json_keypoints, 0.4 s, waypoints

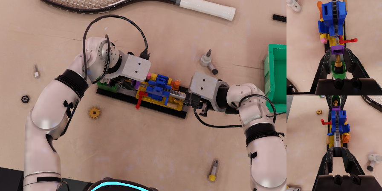R 343 -77 75, 5 71 -70, 100 -7 0, 20. L 353 63 72, -5 -50 -86, -99 12 -1, 28. Camera 81 -19 936, 27 6 -96, 22 -98 0
{"right": {"points": [336.9, -162.0, 159.5, 323.2, -75.0, 75.5, 362.9, -78.0, 75.4]}, "left": {"points": [359.0, 123.1, 176.1, 328.8, 65.9, 72.2, 376.4, 60.3, 72.5]}}

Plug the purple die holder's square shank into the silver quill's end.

{"right": {"points": [336.9, -162.1, 159.4, 333.1, -76.1, 75.2, 353.0, -77.6, 75.2]}, "left": {"points": [360.8, 118.3, 177.6, 343.6, 60.4, 73.4, 363.5, 58.0, 73.4]}}
